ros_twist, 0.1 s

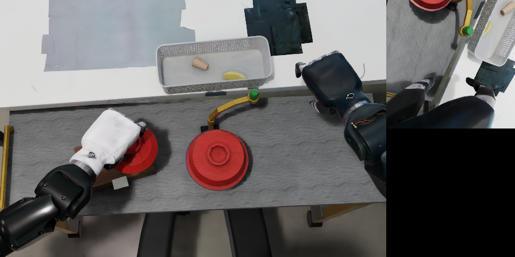R 500 -211 134, 21 10 -97, 88 42 23, 50, tips -3 83 170, -4 153 178, -13 98 123, -34 102 116, -48 104 110. L 412 137 70, 1 -4 -100, 77 -63 3, 47, tips 2 117 134, 1 189 137, 10 127 91, 27 127 89, 49 130 87. Camera 172 20 1004, 28 -1 -96, -4 -100 0

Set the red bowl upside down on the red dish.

right_twist: {linear: {x: 0.000, y: 0.000, z: 0.000}, angular: {x: 0.00, y: 0.00, z: 0.00}}
right_gripper: {position: 0.047}
right_thumb: {thumb_x: 0.000, thumb_y: 0.000, thumb_z: 0.000}
right_index: {index_x: 0.000, index_y: 0.000, index_z: 0.000}
right_middle: {middle_x: 0.000, middle_y: 0.000, middle_z: 0.000}
right_ring: {ring_x: 0.000, ring_y: 0.000, ring_z: 0.000}
right_little: {little_x: 0.000, little_y: 0.000, little_z: 0.000}
left_twist: {linear: {x: -0.014, y: -0.209, z: 0.018}, angular: {x: -0.07, y: -0.01, z: -0.10}}
left_gripper: {position: 0.000}
left_thumb: {thumb_x: 0.000, thumb_y: 0.000, thumb_z: 0.000}
left_index: {index_x: 0.000, index_y: 0.000, index_z: 0.000}
left_middle: {middle_x: 0.000, middle_y: 0.000, middle_z: 0.000}
left_ring: {ring_x: 0.000, ring_y: 0.000, ring_z: 0.000}
left_little: {little_x: 0.000, little_y: 0.000, little_z: 0.000}
